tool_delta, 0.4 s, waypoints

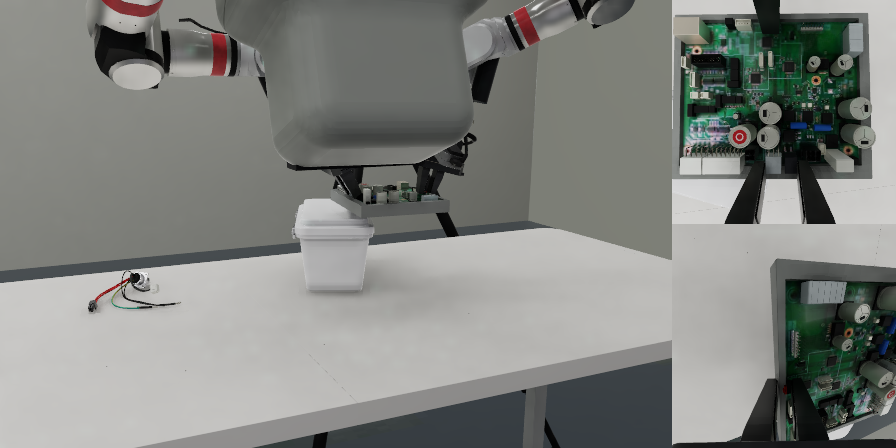R 166 189 1242, -25 97 -6, -93 -26 -27, 13. L 25 182 1188, 50 86 15, 28 0 -96, 28. Camera 382, 0 20 98, 100 0 0

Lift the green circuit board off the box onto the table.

R581465506501507480487 L523609531511499482472
